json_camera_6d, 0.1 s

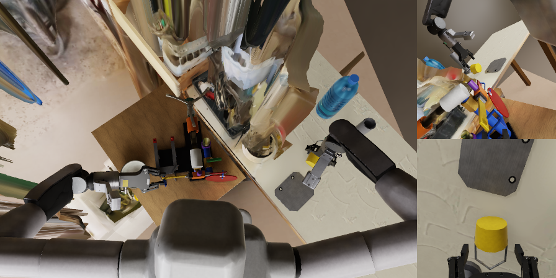R 391 65 1174, 10 26 96, -82 -53 22, 70. L -155 132 1106, 95 0 30, -11 94 32, 23. Camera 1223, 1 -30 -95
{"right": {"position": [0.391, 0.065, 1.174], "rotation": [-0.569, 0.807, -0.159, -0.817, -0.531, 0.224], "gripper": 0.070}, "left": {"position": [-0.155, 0.132, 1.106], "rotation": [0.286, 0.336, -0.897, -0.106, 0.942, 0.319], "gripper": 0.023}}

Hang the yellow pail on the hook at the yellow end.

{"right": {"position": [0.391, 0.065, 1.174], "rotation": [-0.568, 0.808, -0.159, -0.818, -0.530, 0.225], "gripper": 0.070}, "left": {"position": [-0.157, 0.126, 1.109], "rotation": [0.290, 0.337, -0.896, -0.105, 0.942, 0.320], "gripper": 0.000}}
